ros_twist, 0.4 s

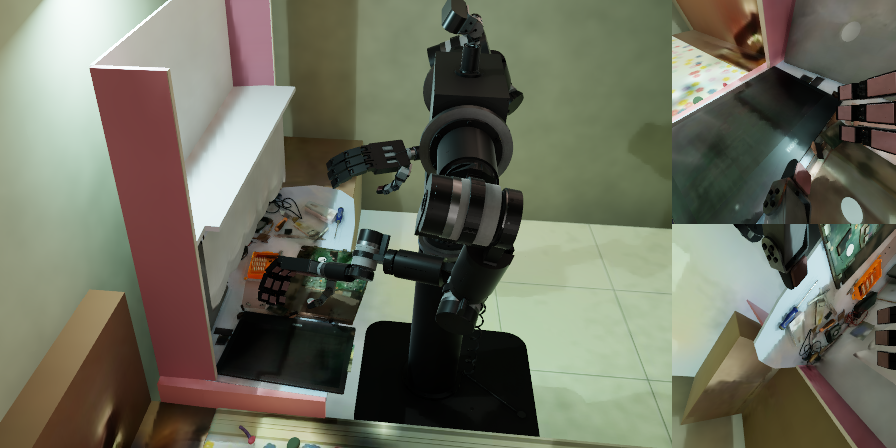R 274 -423 177, 31 67 -67, 94 -34 9, 117, tips -36 85 166, 68 209 226, 63 236 201, 63 256 169. L 432 123 65, -8 -40 -91, -98 -15 14, 88, tips -29 -96 159, 6 -186 190, -3 -212 168, -3 -230 138. Camera 117 1550 1361, 12 -82 -56, -99 -14 0

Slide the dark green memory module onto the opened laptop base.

right_twist: {linear: {x: 0.000, y: 0.000, z: 0.000}, angular: {x: 0.00, y: 0.00, z: 0.00}}
right_gripper: {position: 0.117}
right_thumb: {thumb_x: 0.000, thumb_y: 0.000, thumb_z: 0.000}
right_index: {index_x: 0.000, index_y: 0.000, index_z: 0.000}
right_middle: {middle_x: 0.000, middle_y: 0.000, middle_z: 0.000}
right_ring: {ring_x: 0.000, ring_y: 0.000, ring_z: 0.000}
left_twist: {linear: {x: 0.004, y: 0.010, z: -0.002}, angular: {x: 0.02, y: -0.01, z: -0.08}}
left_gripper: {position: 0.088}
left_thumb: {thumb_x: 0.000, thumb_y: 0.000, thumb_z: 0.000}
left_index: {index_x: 0.000, index_y: 0.000, index_z: 0.000}
left_middle: {middle_x: 0.000, middle_y: 0.000, middle_z: 0.000}
left_ring: {ring_x: 0.000, ring_y: 0.000, ring_z: 0.000}
